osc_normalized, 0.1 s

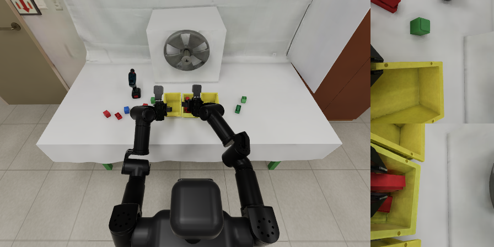R 773 -10 70, 82 23 -53, 16 -97 -17, 28. L 721 158 71, 77 1 -64, 1 -100 0, 10. Camera -94 18 923, 62 0 -78, -1 -100 -1

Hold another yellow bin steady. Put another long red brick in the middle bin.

[-0.017, -0.004, 0.051, 0.000, 0.000, 0.000, 0.47, 0.000, 0.000, 0.000, 0.000, 0.000, 0.000, 1.00]
